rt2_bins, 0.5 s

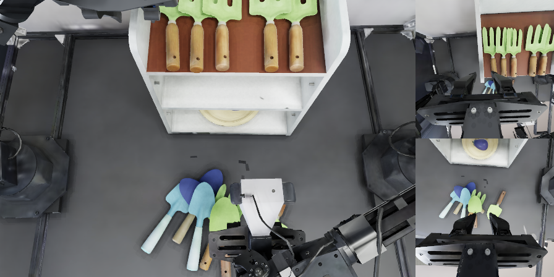R -133 -64 183, 40 -1 -91, 0 -100 1, 37. L 150 113 421, 37 -3 -93, -5 -100 1, 43. Camera -160 3 791, 31 2 -95, -1 -100 -2

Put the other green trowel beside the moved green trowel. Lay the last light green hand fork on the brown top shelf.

0 104 144 98 127 124 130 101 129 129 117 131 132 130 77
